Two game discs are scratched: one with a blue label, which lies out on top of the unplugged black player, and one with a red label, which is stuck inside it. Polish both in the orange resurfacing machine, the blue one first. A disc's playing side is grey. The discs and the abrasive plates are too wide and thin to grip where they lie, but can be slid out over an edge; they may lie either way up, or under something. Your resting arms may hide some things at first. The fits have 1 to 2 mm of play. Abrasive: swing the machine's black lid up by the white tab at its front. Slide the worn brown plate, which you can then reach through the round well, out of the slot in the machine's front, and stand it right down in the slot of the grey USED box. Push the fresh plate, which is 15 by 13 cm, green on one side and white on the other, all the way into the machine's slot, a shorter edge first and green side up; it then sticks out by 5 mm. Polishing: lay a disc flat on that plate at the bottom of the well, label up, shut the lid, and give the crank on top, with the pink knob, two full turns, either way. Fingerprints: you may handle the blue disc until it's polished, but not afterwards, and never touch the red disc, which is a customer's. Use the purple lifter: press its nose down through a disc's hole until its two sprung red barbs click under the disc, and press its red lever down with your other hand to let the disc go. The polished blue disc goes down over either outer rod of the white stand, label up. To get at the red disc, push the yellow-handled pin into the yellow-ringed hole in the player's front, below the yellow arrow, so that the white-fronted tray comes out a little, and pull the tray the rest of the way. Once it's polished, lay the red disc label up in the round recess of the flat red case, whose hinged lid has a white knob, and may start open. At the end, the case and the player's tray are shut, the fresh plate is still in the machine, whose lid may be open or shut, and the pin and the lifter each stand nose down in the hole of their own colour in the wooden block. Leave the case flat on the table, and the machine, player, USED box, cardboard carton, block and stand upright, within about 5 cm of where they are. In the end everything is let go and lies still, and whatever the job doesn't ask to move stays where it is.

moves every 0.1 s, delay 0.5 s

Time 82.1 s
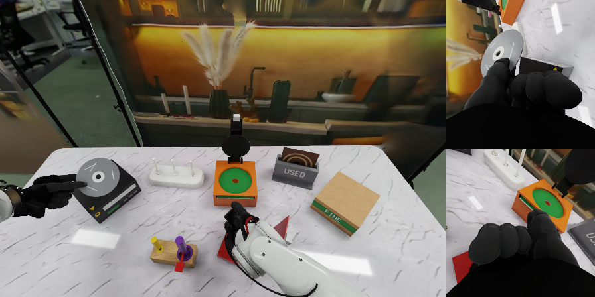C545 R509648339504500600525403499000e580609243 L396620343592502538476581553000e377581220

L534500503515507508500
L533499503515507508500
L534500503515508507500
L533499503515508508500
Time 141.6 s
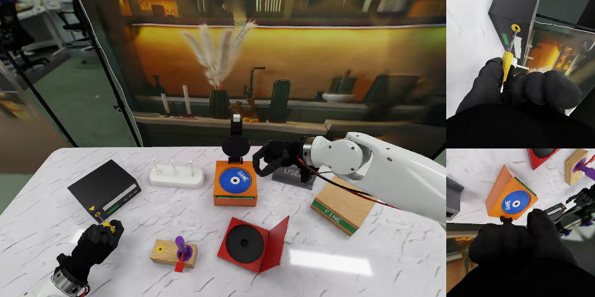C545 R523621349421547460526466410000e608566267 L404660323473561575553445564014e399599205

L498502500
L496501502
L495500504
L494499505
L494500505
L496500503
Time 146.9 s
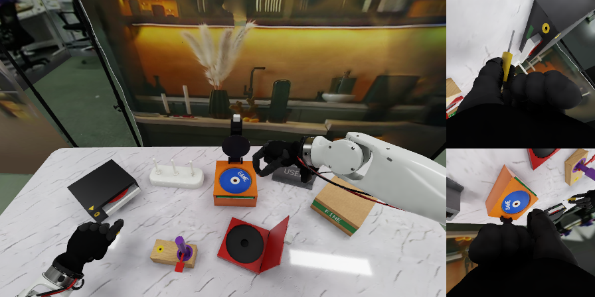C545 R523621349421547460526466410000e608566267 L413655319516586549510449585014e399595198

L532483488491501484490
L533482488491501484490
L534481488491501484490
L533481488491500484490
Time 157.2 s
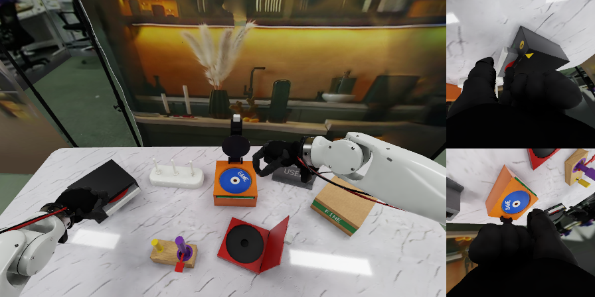C545 R523621349421547460526466410000e608566267 L398647333525596510463500593032e391594210

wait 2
L500501501
L500505501
L500508500
L500512499
L501514500
L502516500
L502515500
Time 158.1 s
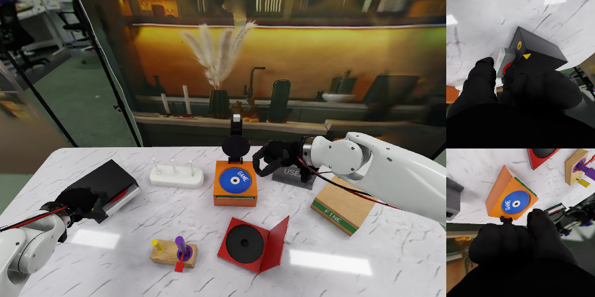C545 R523621349421547460526466410000e608566267 L398648333524597510463500593032e391594210

L501509499
L501503500
L512502491
L522502482
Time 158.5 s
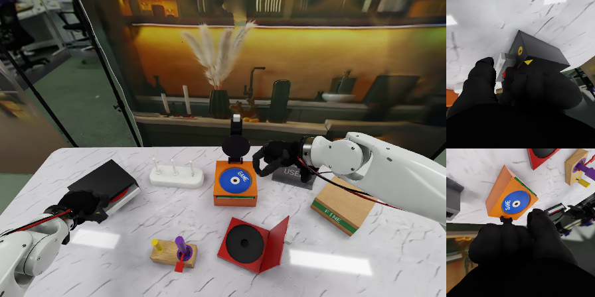C545 R523621349421547460526466410000e608566267 L397653333523597510463500593032e391595211

L529502477
L530502476
L530502476
L530502477
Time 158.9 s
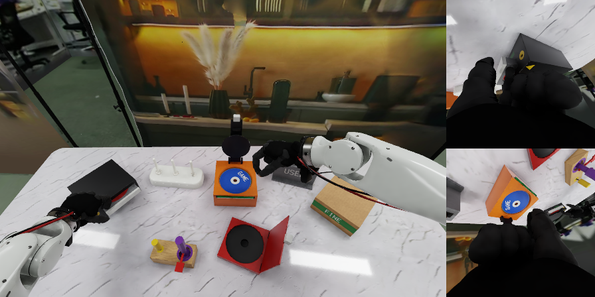C545 R523621349421547460526466410000e608566267 L398655332523597510462499593032e392596210

L527502479
L525502480
L521502483
L518502485
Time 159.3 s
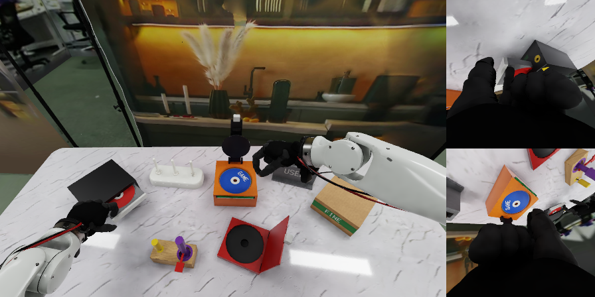C545 R523621349421547460526466410000e608566267 L409655324523597510463499593032e395595203

L509493492
L503484498
L498478502
L498477503
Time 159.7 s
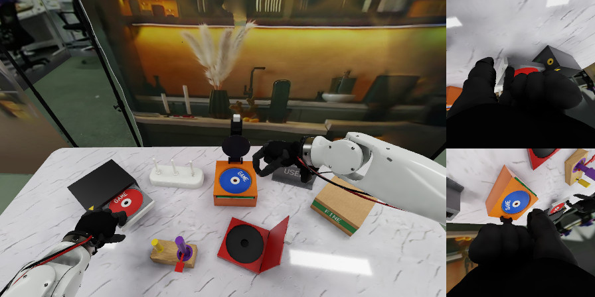C545 R523621349421547460526466410000e608566267 L418655317523597510463499593032e397594198

L499486502
L500495501
hold
hold
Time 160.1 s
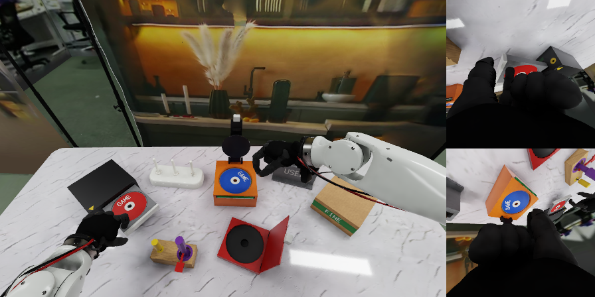C545 R523621349421547460526466410000e608566267 L420650315524597509463500593032e397592196

L511497497500508498500
L521493495499517497500
L523492495499519498500
L522491496500519498500
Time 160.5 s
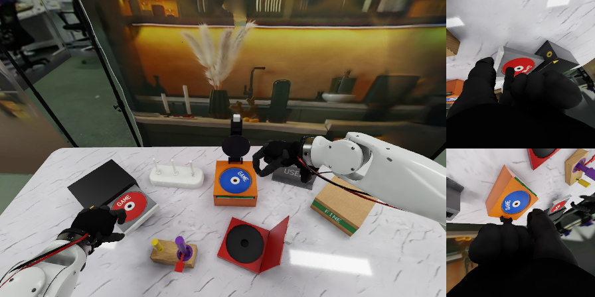C545 R523621349421547460526466410000e608566267 L419647316524597510463500593032e395591196

L523492495500519498505
L522493496500519498505
L523492496500519498500
L522492496499519498500
L523493496499519497500
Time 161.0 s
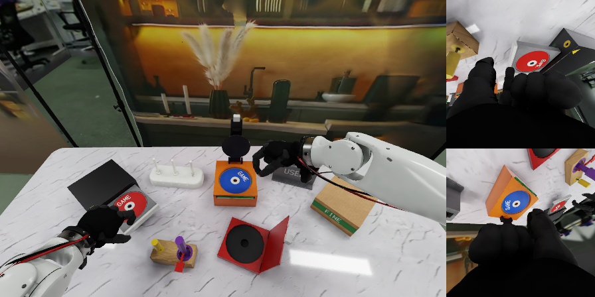C545 R523621349421547460526466410000e608566267 L429644314530595501489502599032e391587198

L523493498500519498500
L523493497500519498505
L523492497500519497505
L524492497499519497500
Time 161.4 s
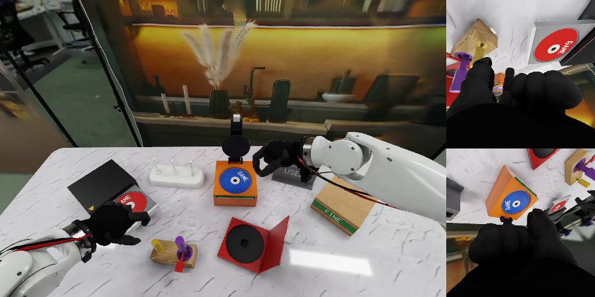C545 R523621349421547460526466410000e608566267 L439641311532594491517503598036e385584204

L524492498499519498500
L522492499500517498500
L518493499500514498500
L515495499500511498500
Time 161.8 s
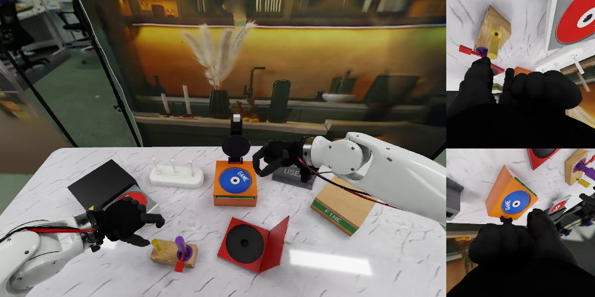C545 R523621349421547460526466410000e608566267 L449638309532593481545503589039e381584214

L509497501500506499500
L508497501500505499500e496495514
L509497499500506499500e495493515
L507498499500506499500
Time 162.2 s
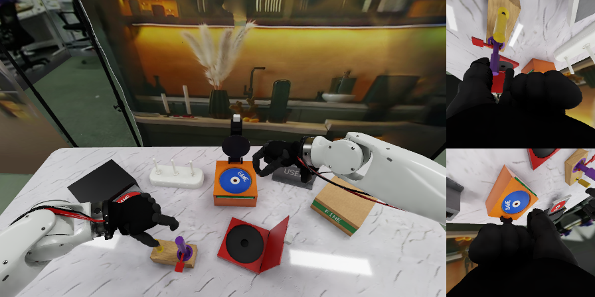C545 R523621349421547460526466410000e608566267 L458635308529592472566502575039e380585224

L507498499500506499500
L508498500500505499500
L508498500500505499500e497495514
L507498500500505499500e495491514
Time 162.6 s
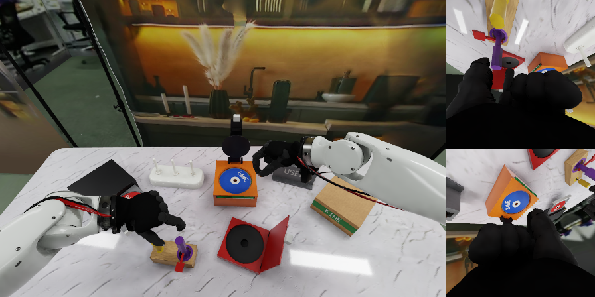C545 R523621349421547460526466410000e608566267 L462634307527591470572501569039e380586230

L502499500
hold
hold
hold
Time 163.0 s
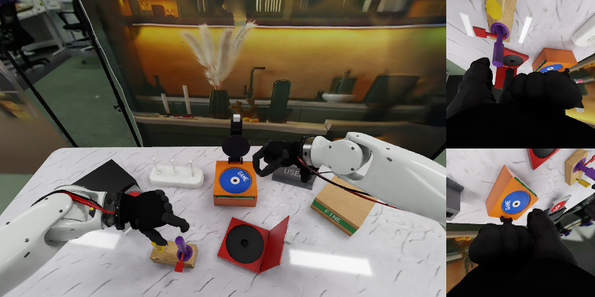C545 R523621349421547460526466410000e608566267 L465633307527591467578500563039e380586234

L502507497
L504514495
L505516493
L505513494e498497501
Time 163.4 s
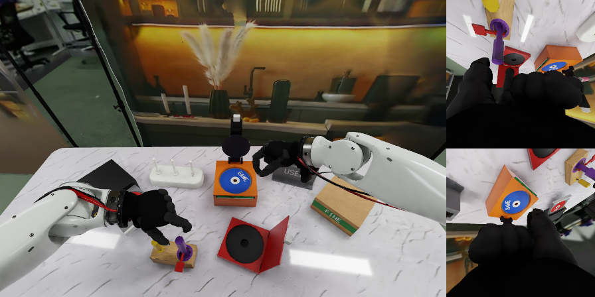C545 R523621349421547460526466410000e608566267 L465633307526591467579500561039e379585236

L504511496e496494503
L500507497
L501505498
L501506499
L502507498
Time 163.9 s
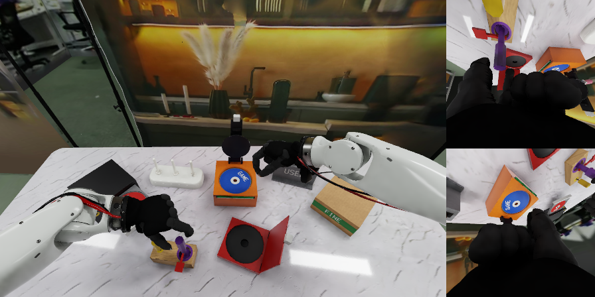C545 R523621349421547460526466410000e608566267 L467638305526591467579499561039e380585236

L503508497e498497502
L503508497e498496503
L500505498500500501481
L500501499500499500481
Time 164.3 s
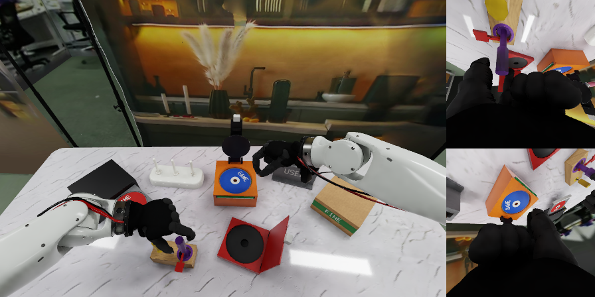C545 R523621349421547460526466410000e608566267 L467640304525591467579500561039e379584237

L500500500500500500493
hold
hold
hold
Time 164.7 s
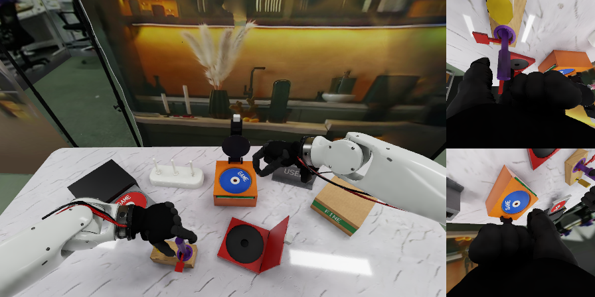C545 R523621349421547460526466410000e608566267 L468643303526591466579500561030e379584237

L501500500500500500480
L501500500500500500480
L501500500500500500485
L500500500500500500485
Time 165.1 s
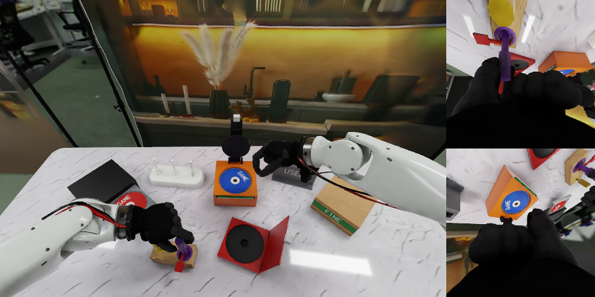C545 R523621349421547460526466410000e608566267 L468643303526591467579500561022e379584237

L500500500500500500485
hold
hold
hold
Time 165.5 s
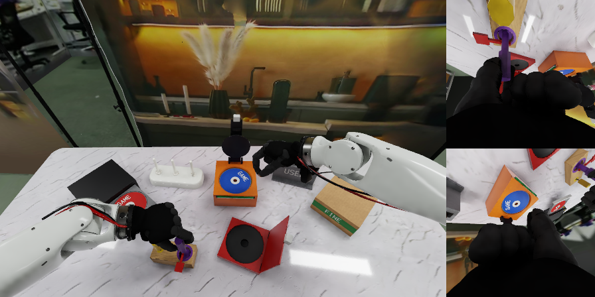C545 R523621349421547460526466410000e609566266 L468643303526591467579500561019e378583237

hold
R513508501502503500500 L500491500
R527515502503505501500 L500482500
R527517499501505500500 L500482501
R529511499501506500500 L502483505501499500490
R533503500503507500500 L504480509501497500490
R529502500502506500500 L504483509
R525494500502504500500 L509484516501496500490
R527487501502505500500 L515483524500493500490
R527486502502505500500 L517483523501494500490
